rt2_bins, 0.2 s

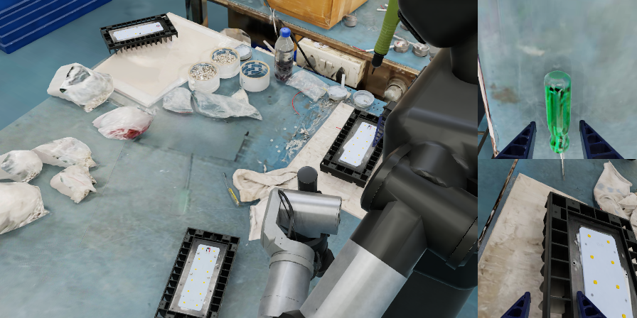R 185 -255 44, 14 85 -51, 90 11 43, 39. L 175 140 10, 2 -17 -99, 99 12 0, 37. Camera -65 723 1004, 39 -56 -73, -82 -57 0

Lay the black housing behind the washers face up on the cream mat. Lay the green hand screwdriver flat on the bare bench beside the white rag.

0 126 129 133 128 127 128 156 128 128 131 128 128 128 162
